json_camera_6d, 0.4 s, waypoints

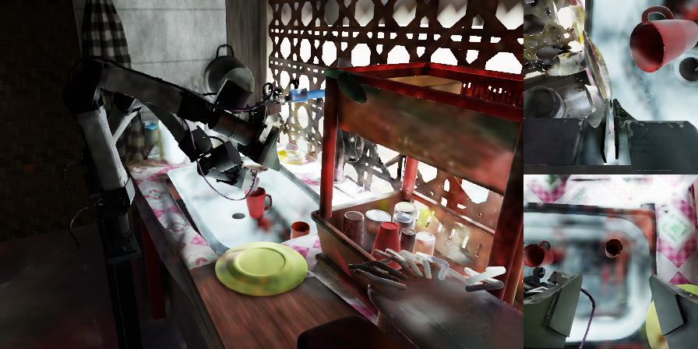R 20 -38 1085, 77 34 54, 43 34 -84, 87. L -77 -5 1343, 60 14 79, -27 96 4, 5. Camera 550, 0 -93 -37
{"right": {"position": [0.020, -0.038, 1.085], "rotation": [0.460, -0.881, -0.114, 0.435, 0.335, -0.836], "gripper": 0.087}, "left": {"position": [-0.077, -0.005, 1.343], "rotation": [0.752, 0.236, -0.616, -0.269, 0.962, 0.040], "gripper": 0.005}}

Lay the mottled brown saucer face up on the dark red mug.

{"right": {"position": [0.020, -0.039, 1.084], "rotation": [0.458, -0.882, -0.113, 0.435, 0.333, -0.836], "gripper": 0.087}, "left": {"position": [-0.072, 0.020, 1.347], "rotation": [0.753, 0.248, -0.610, -0.278, 0.959, 0.048], "gripper": 0.000}}
